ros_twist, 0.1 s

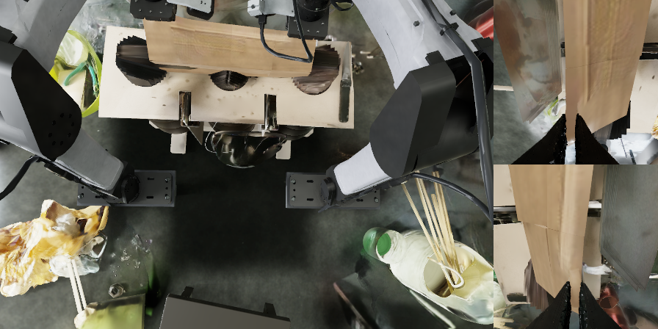R 304 -128 583, 4 1 -100, 100 -6 4, 9. L 323 127 599, 7 4 -100, -100 5 -7, 9. Camera -9 -17 1144, 9 -3 -100, 1 -100 3

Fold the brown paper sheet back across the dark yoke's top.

right_twist: {linear: {x: -0.005, y: -0.006, z: 0.020}, angular: {x: -0.02, y: 0.02, z: 0.01}}
right_gripper: {position: 0.000}
left_twist: {linear: {x: 0.000, y: 0.000, z: 0.000}, angular: {x: 0.00, y: 0.00, z: 0.00}}
left_gripper: {position: 0.000}
